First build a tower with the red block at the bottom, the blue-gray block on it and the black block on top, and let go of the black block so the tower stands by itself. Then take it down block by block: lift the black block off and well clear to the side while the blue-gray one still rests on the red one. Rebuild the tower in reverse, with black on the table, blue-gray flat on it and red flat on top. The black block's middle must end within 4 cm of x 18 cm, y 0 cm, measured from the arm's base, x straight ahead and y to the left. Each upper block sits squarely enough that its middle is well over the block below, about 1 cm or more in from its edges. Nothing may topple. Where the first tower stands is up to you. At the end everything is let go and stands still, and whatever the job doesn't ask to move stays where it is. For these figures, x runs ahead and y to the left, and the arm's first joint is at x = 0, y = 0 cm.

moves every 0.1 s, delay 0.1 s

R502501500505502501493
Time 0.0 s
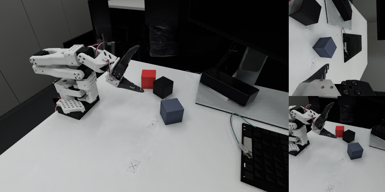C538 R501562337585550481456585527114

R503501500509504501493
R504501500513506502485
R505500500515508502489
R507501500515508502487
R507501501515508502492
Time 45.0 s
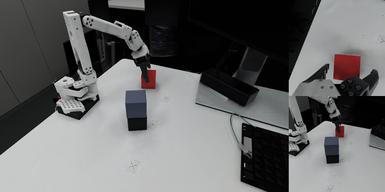C538 R504578384536590526501472596078

R501504493
R501502490499502500500
R502500492500503500493
R502499497500502499493
R503498498501501499485
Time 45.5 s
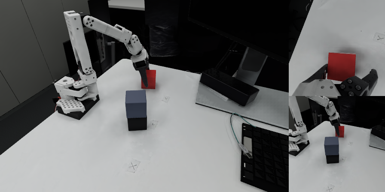C538 R503580382534591524501474597074

R503499497500501499485
R502499497500501499485
R502498497501502499485
R502499498500501500485
R501499499500501500485
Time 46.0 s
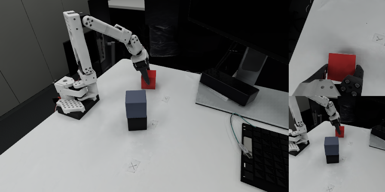C538 R503580381535591524502474597051

R500500500500500500485
R500500500500500500493
R501500500500500500493
R500497500500500500493
R500493500
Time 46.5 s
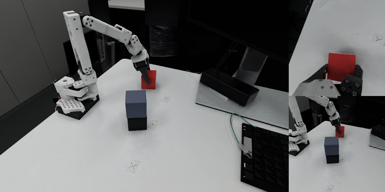C538 R503580381535591524502474597051

R502480498500501499490
R504467497501502498490
R508458484502509497490
R509456471501515498490
R509460464501518497490
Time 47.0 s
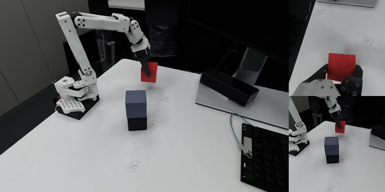C538 R504568375535592519511476596051

R507466462501519497490
R503474464501518498490
R501478468501516497490
R500484476500512498490
R498485475500513498490
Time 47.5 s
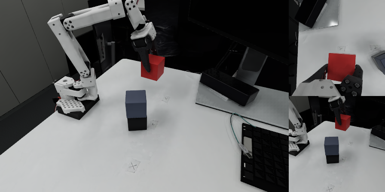C538 R507555357540591508540475588051

R494484471500515498490
R495487478500512498490
R494488478500512497490
R491488474500515498490
R492490479500512498490
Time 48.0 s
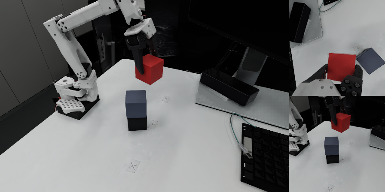C538 R504550344541591498561475576051

R493494484500510498490
R491495485500510498490
R491496485500509499490
R493497488500507499490
R496498494500504499490
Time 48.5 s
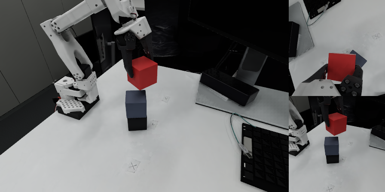C538 R500547335541590490573474563051

R496501497500503499490
R496503496
R496504496500503500490
R498503496500503499490
R498502496499503498490
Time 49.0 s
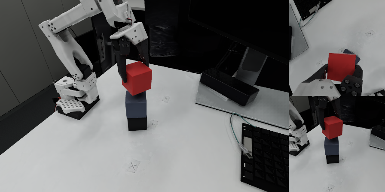C538 R497549333538592488577476559051

R497502495499503498490
R498501497
hold
R501498500
R501498500
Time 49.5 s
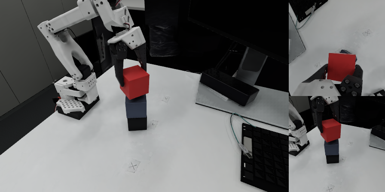C538 R496551331537592487579476556051

R501498500
R501498500
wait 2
R503506502500499499490
R505512504500497499490
R502512504
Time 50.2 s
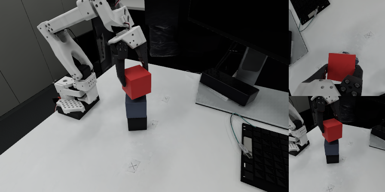C538 R497551331541590485578474556051

R500508503
R500504502
R500502502
R500501502
R500500502
